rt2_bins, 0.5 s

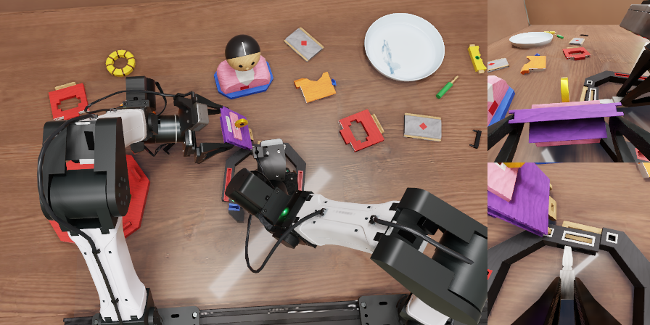R 295 5 23, 70 4 -72, 6 -100 1, 13. L 382 85 63, 6 -97 -22, -100 -6 -2, 80. Camera 30 52 850, 33 0 -94, -6 -100 -2

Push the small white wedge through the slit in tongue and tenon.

0 127 135 131 132 128 128 255 144 132 147 119 115 130 145
